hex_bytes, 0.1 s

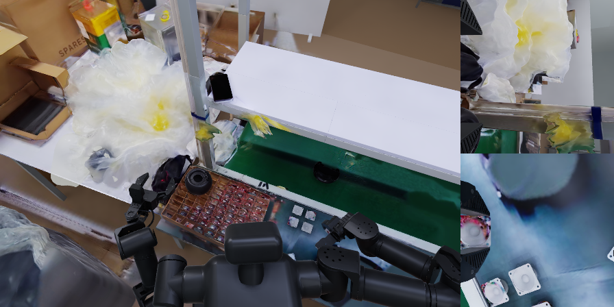R 419 1226 426, 13 96 23, -63 -10 77, 44. L -323 1049 625, 21 26 94, 97 3 -23, 108. Camera 1299, -2 82 57, 100 2 0

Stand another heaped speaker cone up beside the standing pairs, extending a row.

7EA84482480587A944B11800800800800800800000
